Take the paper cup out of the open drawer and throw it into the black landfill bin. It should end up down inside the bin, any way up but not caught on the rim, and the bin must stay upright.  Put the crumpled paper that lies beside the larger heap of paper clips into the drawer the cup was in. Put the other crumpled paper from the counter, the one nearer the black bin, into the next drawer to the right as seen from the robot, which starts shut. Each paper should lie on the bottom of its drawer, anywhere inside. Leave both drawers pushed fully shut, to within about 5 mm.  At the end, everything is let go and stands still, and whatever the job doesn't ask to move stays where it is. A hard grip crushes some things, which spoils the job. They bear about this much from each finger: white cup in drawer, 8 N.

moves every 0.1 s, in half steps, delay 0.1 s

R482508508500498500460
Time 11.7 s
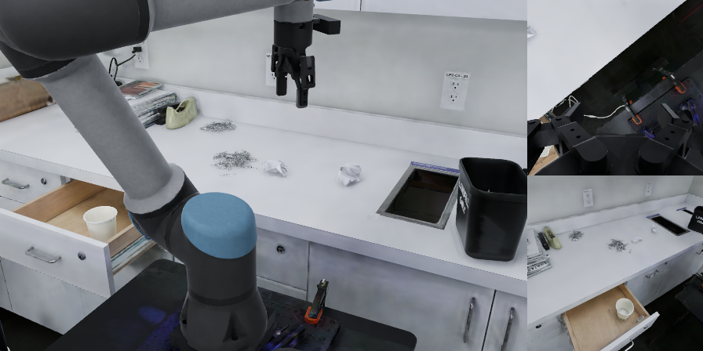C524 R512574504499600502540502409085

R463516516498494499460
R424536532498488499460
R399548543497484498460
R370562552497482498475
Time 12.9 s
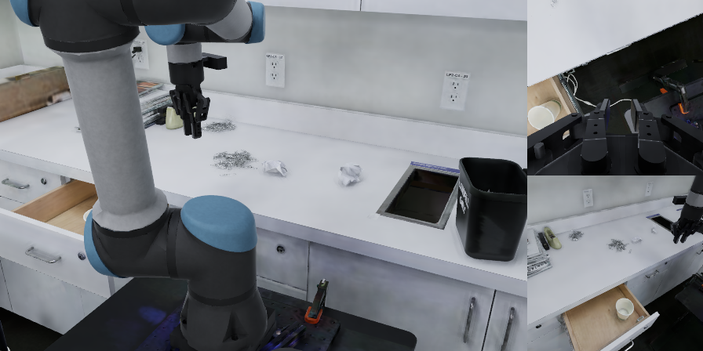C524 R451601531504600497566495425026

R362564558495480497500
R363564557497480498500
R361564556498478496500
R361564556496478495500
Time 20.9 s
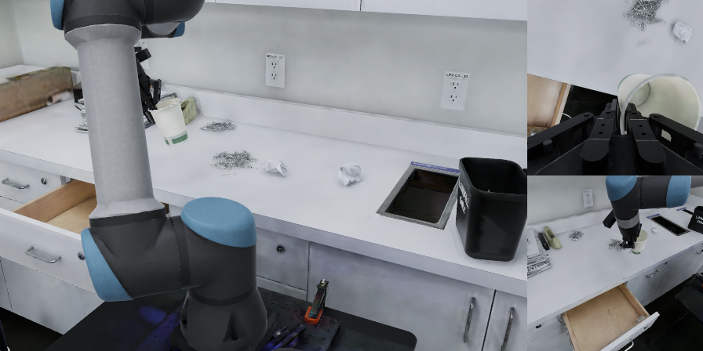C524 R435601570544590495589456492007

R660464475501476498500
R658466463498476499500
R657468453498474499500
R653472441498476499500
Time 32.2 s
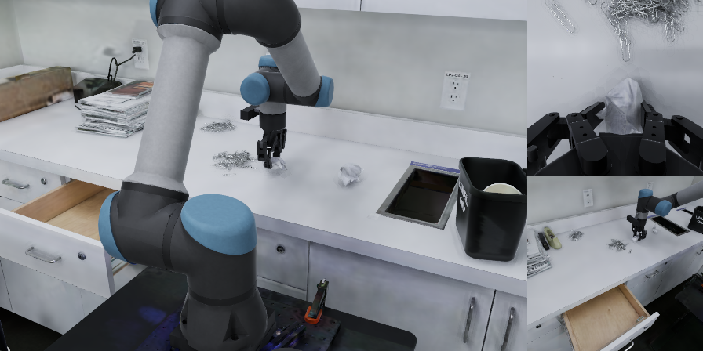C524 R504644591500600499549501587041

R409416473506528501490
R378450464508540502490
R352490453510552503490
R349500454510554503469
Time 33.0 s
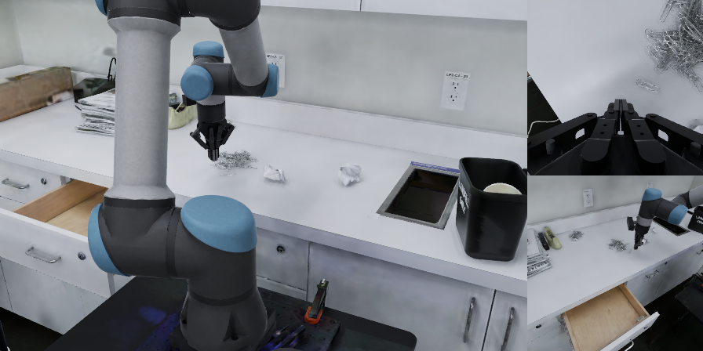C524 R462634577500600508585496553001

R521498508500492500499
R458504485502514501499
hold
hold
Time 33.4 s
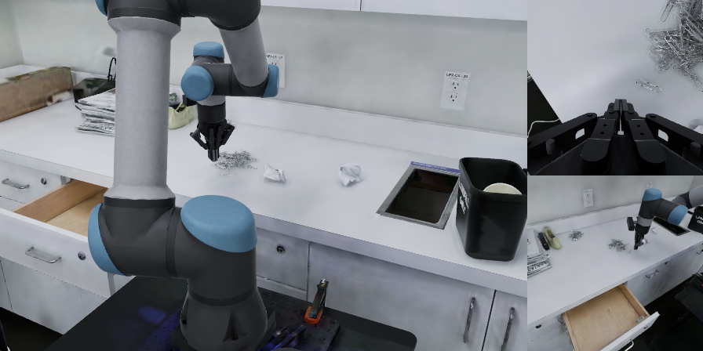C524 R464634578499600508584496555001

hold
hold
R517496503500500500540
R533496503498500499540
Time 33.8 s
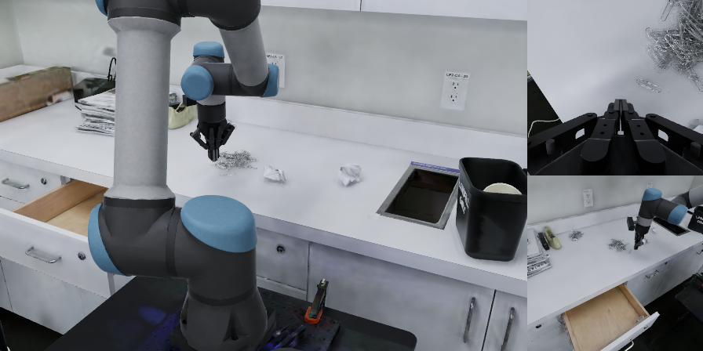C524 R464633578499600508584496555002

R569492505496500500540
R593488508496500500540
R622486509494500499540
R635486507494500499540
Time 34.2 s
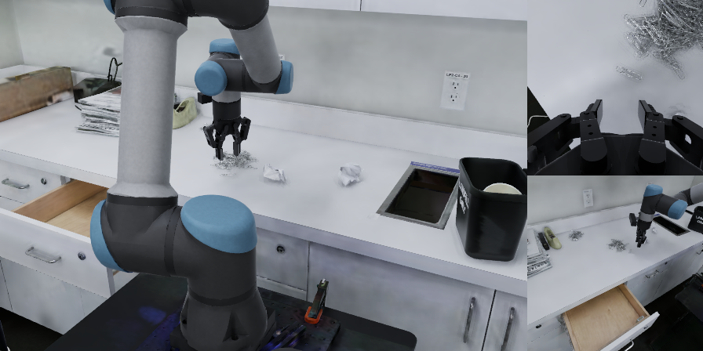C524 R476632579500600506584497555049

R632486507491500499530
R622488506493500500517
R589492506
R565496503496500500500
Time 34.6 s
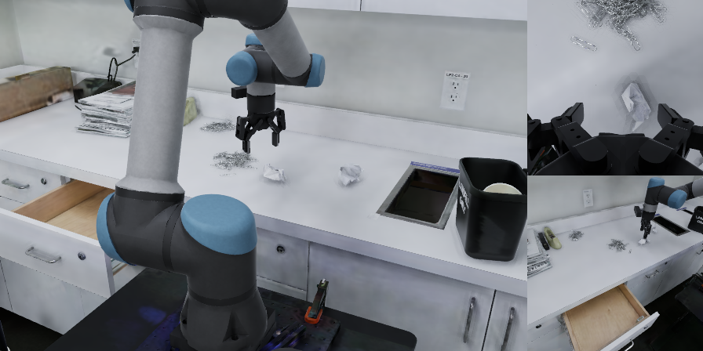C524 R499629580500600501584499555085

R531500502
R516502500
R503502499
hold
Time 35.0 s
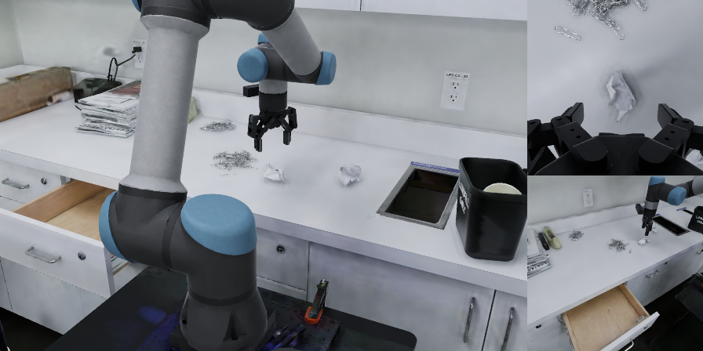C524 R505629580500600500583500555085

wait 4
R500506500500490500491
R500510500500482500491
R497528498500458500492
R496542495500442500500
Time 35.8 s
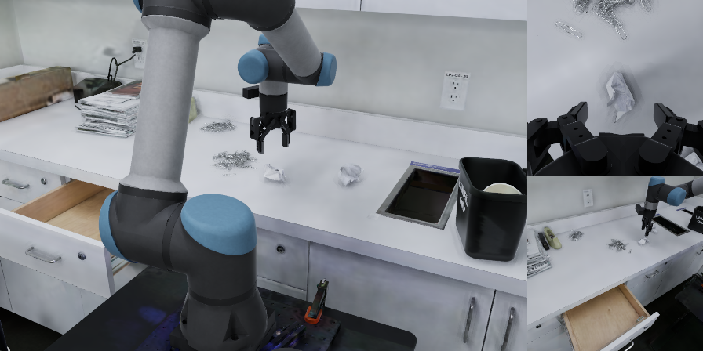C524 R505630580500600500579500561076

R494572494500446500500
R496592495500464500500
R496586495500486500500
R496564495500494500500
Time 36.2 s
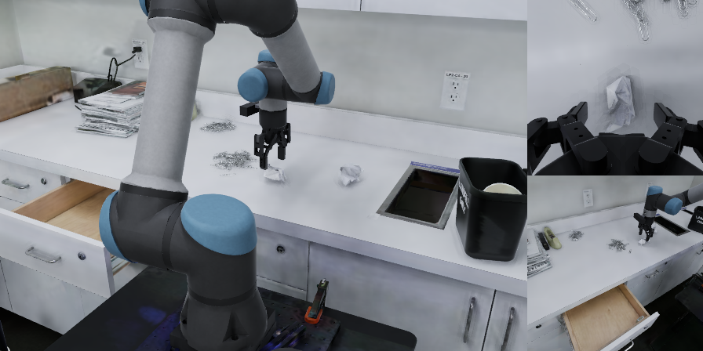C524 R504642580500600500559499581076

R495532497499500502460
R495518497499498502460
R497506498499498502460
R499504497500500500460
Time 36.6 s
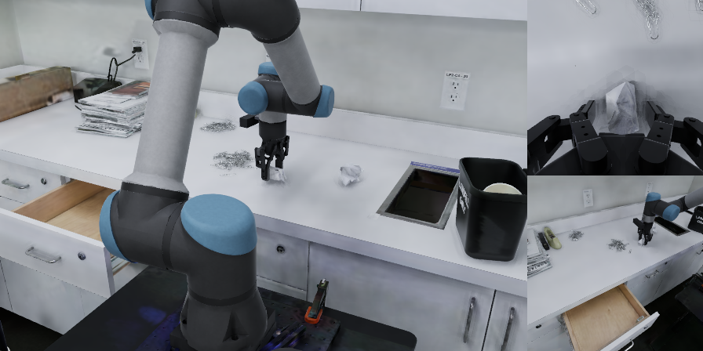C524 R504648580500600500557500582050

R499504497500500500460
R497502498500500500465
R497502498500500500465
R498502499500500500465
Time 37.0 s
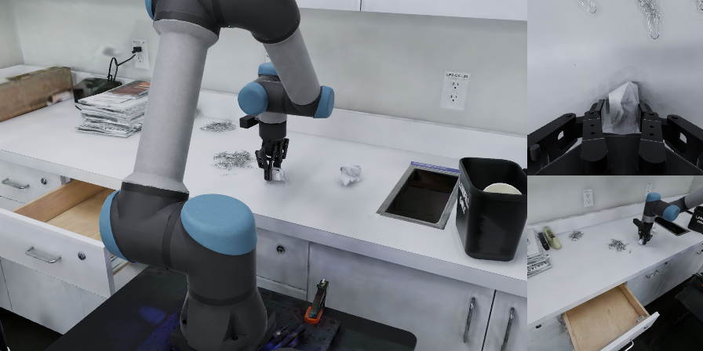C524 R504648580500600500557500582035

hold
hold
hold
R497480498
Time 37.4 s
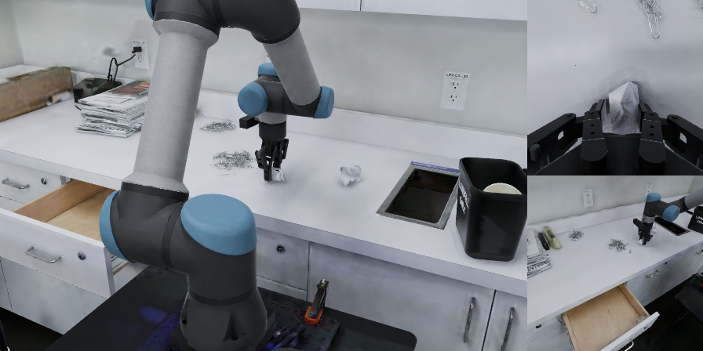C524 R504649580500600500557500582035

R492458498
R472422493500506500490
R456398493503510499490
R412414484504526500490
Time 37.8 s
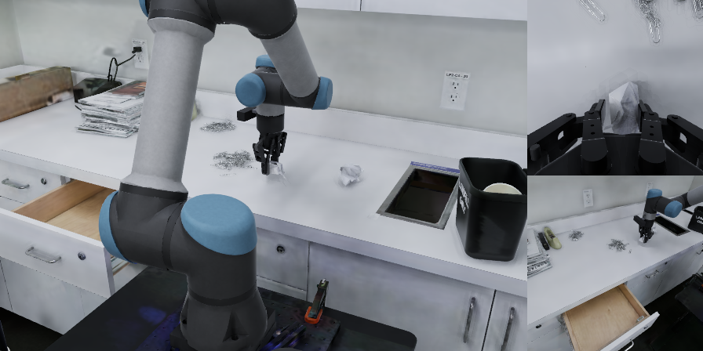C524 R501641578500600500559500581035

R381444477509536501490
R353482470511548502490
R350496468511550502490
R348506467510552503490
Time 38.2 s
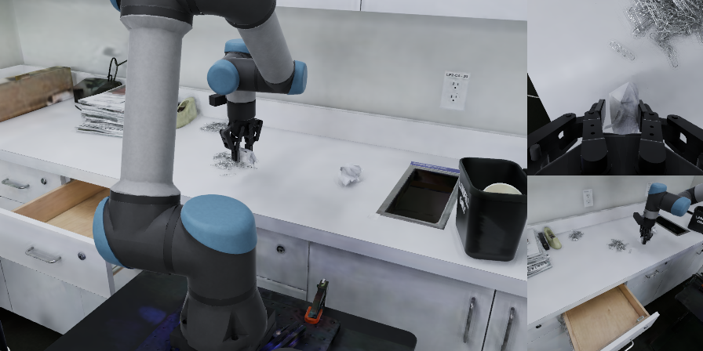C524 R480632574500600504576497565035

R346508466510552503490
R347508464511552502490
R347508464511552502490
R349508465511552502490
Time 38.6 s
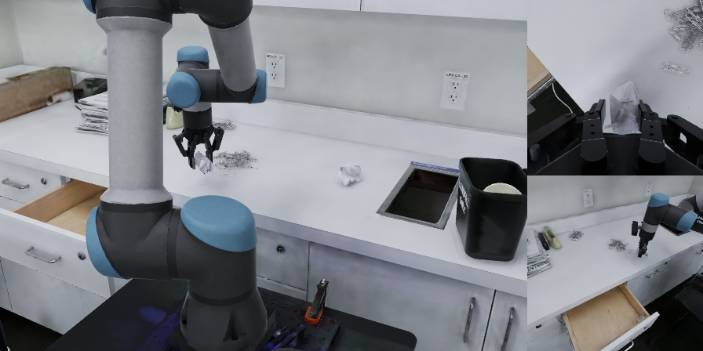C524 R452635568501600510593496537035

R349508465511552502490
R349510465511552502490
R349510465510552503490
R348510467510552503490
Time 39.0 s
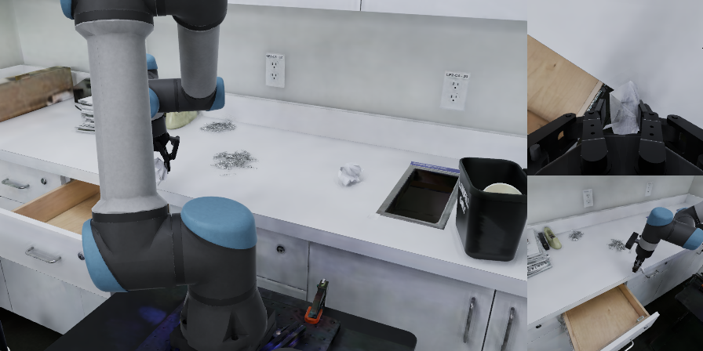C524 R425637561504599515600495504035

R348510467510552503490
R350514468511552502490
R351520469511550502490
R378552482509542501490
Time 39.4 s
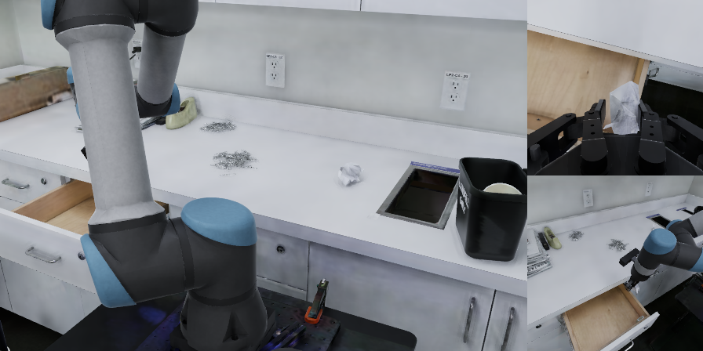C524 R398639555508598519596498471035

R406580494506534501490
R455608513503520502490
R485612521502508501490
R507616527
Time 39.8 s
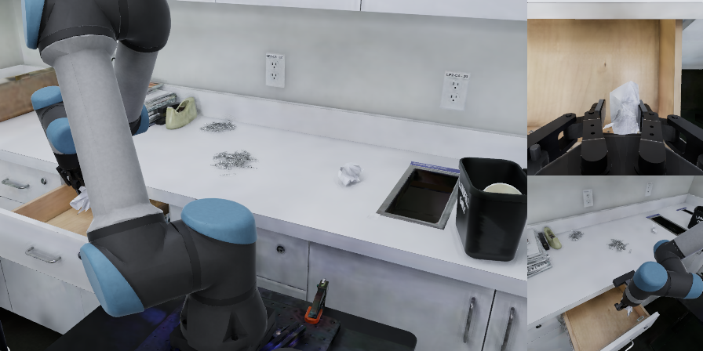C524 R383654554511597521588500453035

R512616528
R512612530
R513608529
R509580521
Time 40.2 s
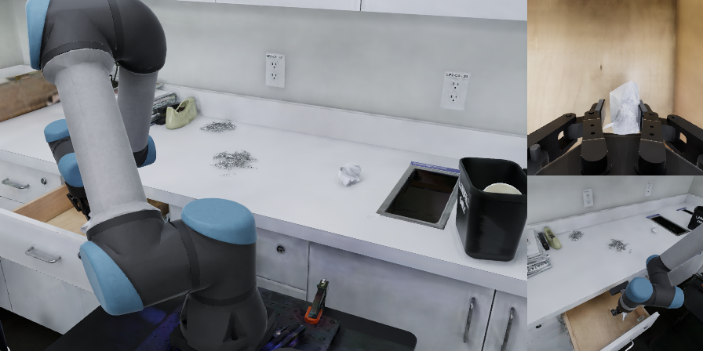C524 R385675558511597521589500454035

R506554517
R502524513500502500530
R501512510500502500530
R500502504502500501530
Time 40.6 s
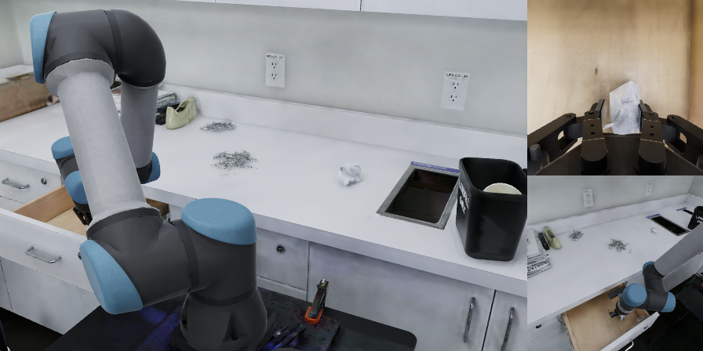C524 R386685560512597520588499453039

R500500504502500501522
R500500504502500501509
hold
hold
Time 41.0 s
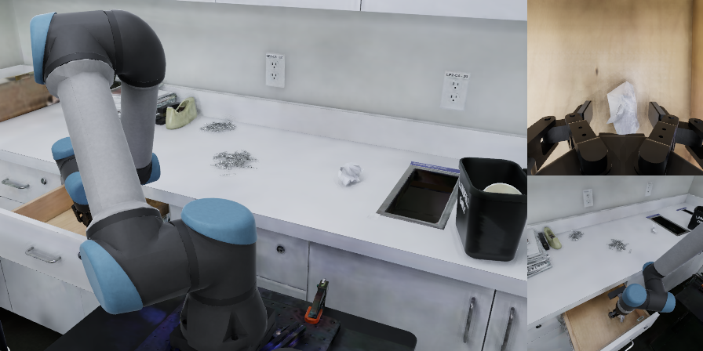C524 R386685561511597521588500453065

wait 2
R498480496
R495462493
R491424483
R487400479
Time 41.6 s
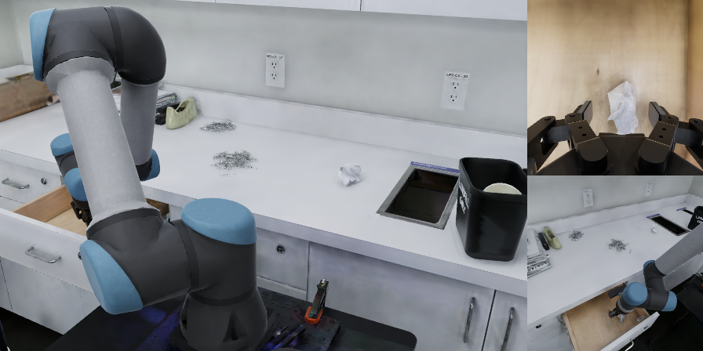C524 R386680560511597521588500453065

R482376467501500498460
R479372460504500498460
R468404428510500494460
R459442404519498490463
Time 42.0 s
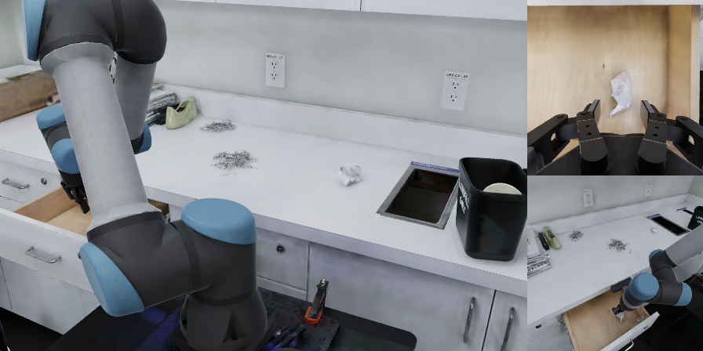C524 R383659553513597523588500453031

R450478376526498487479
R446488369530498485488
R448504370531500483500
R449514380532500484500
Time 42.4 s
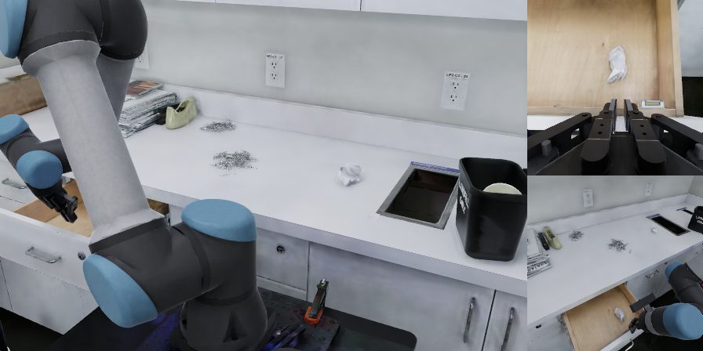C524 R374657533520591537588500453010

R467554418533500482500
R483588450535500483500
R502600492531500483500
R507586511524500486500
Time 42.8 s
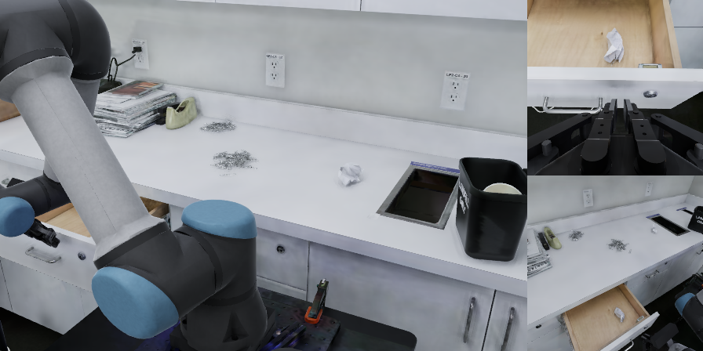C524 R369668520529578555588500453010

R513550526514500492500
R512524528506500497500
R510500522
R509500517
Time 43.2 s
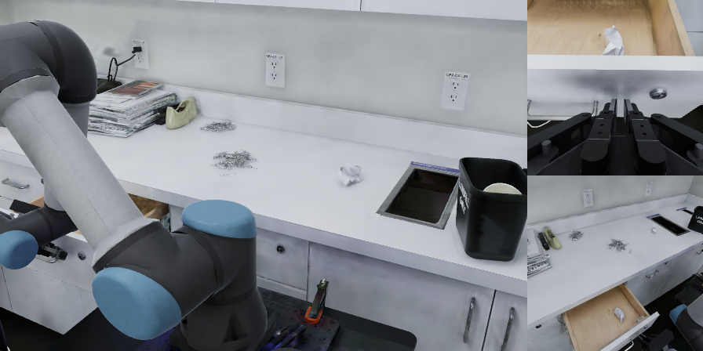C524 R372676525533572561588500453010

R510500515
R511500518
R516500528
R522500538
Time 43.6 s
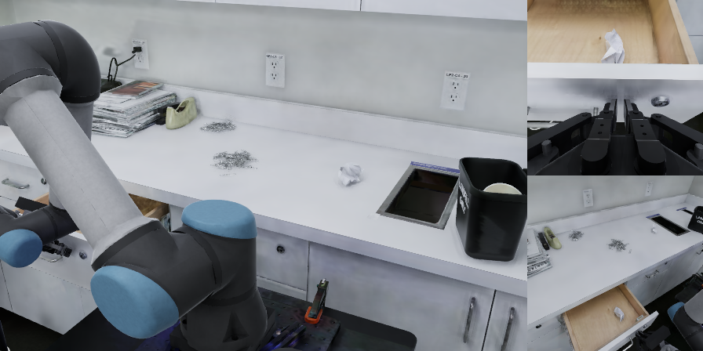C524 R373676528533572561588500453010

R529500554
R534500561
R540500574
R543500581
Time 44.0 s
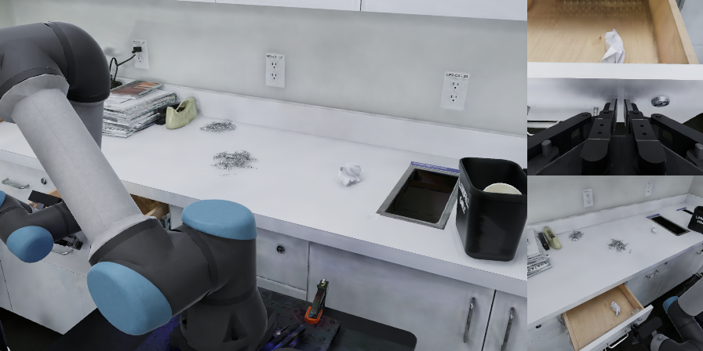C524 R378676537533572561588500453010

R546500584
R546500584
R546500584
R546502587
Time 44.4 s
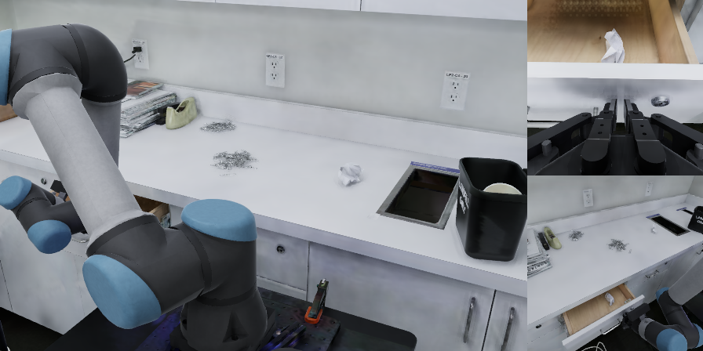C524 R387676554533572561588500453010

R546502584
R546502584
R543500578
R538500573
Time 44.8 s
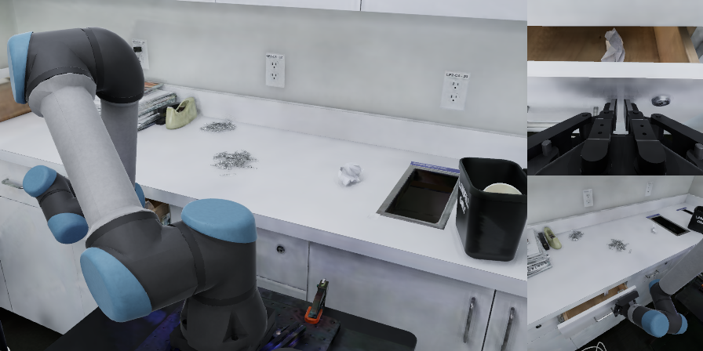C524 R394676567533572561588500453010

R532500560
R526500550
R519500534
R514500527
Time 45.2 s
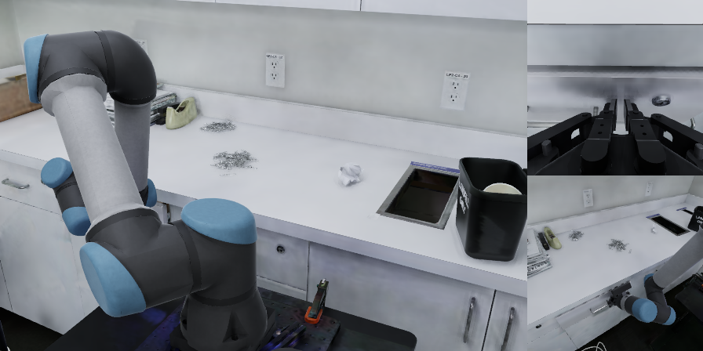C524 R399676577533572561588500453010

R509500517
R506500513
R503500506
R502500504
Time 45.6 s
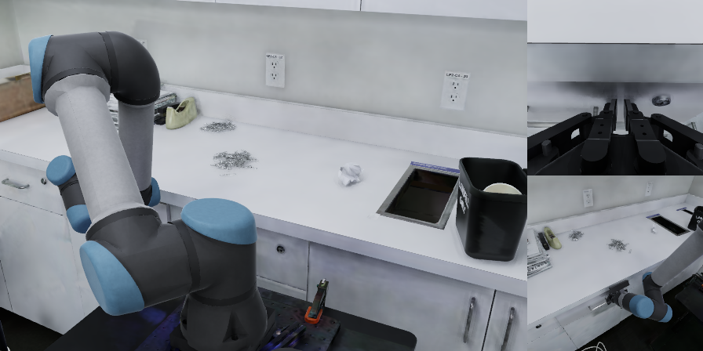C524 R401676580533572561588500453010

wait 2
R502500504
R504500505
R503500506
R503500506
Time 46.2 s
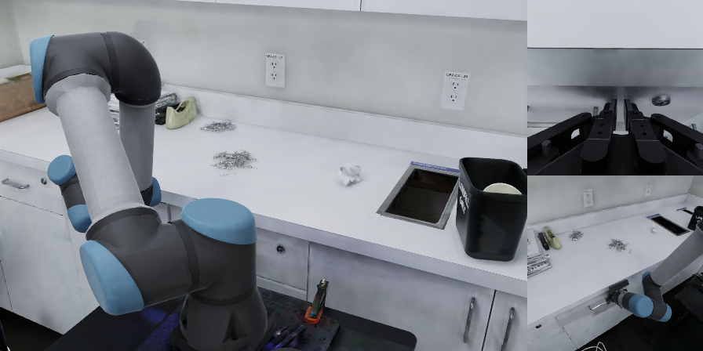C524 R401676581533572561588500453010

R503500506
R503500506
R503500506
R504500505
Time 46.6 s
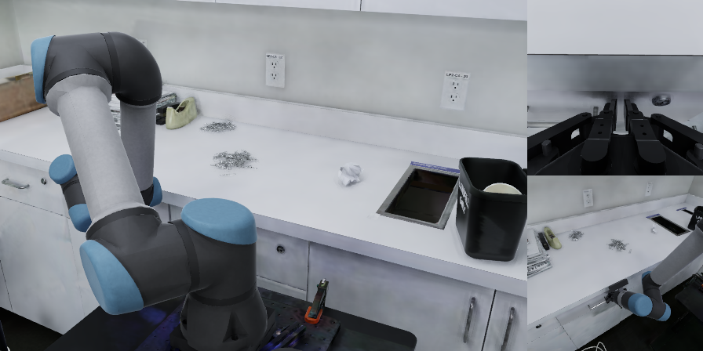C524 R402676582533572561588500453010

hold
hold
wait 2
R497500477
R495500453502502501500
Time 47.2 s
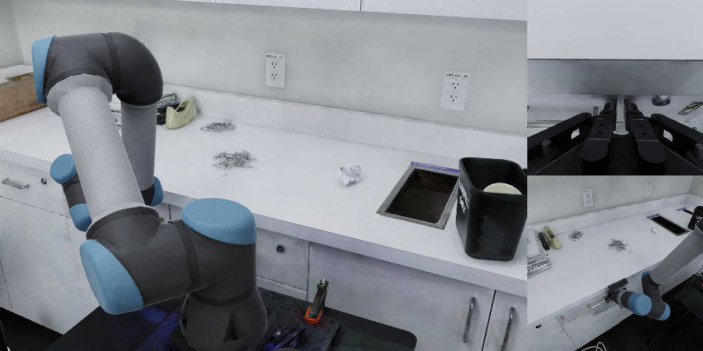C524 R402677582533572561588500453010

R513498422518522501512
R533496408535542504512
R558494416548562505511
R567498433552566507500
